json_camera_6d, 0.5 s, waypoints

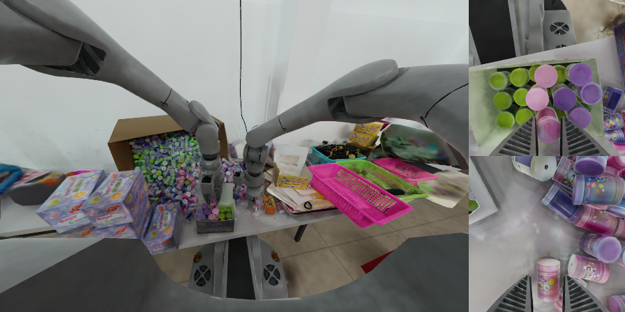R 93 256 682, 5 80 60, 39 -57 72, 37. L -97 209 598, -4 86 50, -100 -4 -1, 28. Base. Camera 603, 0 -86 -50
{"right": {"position": [0.093, 0.256, 0.682], "rotation": [-0.919, -0.198, 0.339, 0.390, -0.571, 0.722], "gripper": 0.037}, "left": {"position": [-0.097, 0.209, 0.598], "rotation": [-0.016, 0.503, -0.864, -0.999, -0.040, -0.005], "gripper": 0.028}, "base": [0.000, 0.000, 0.000]}

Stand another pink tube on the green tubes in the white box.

{"right": {"position": [0.093, 0.264, 0.687], "rotation": [-0.920, -0.198, 0.339, 0.390, -0.572, 0.722], "gripper": 0.038}, "left": {"position": [-0.098, 0.217, 0.603], "rotation": [-0.014, 0.503, -0.864, -0.999, -0.040, -0.007], "gripper": 0.024}, "base": [0.000, 0.000, 0.000]}
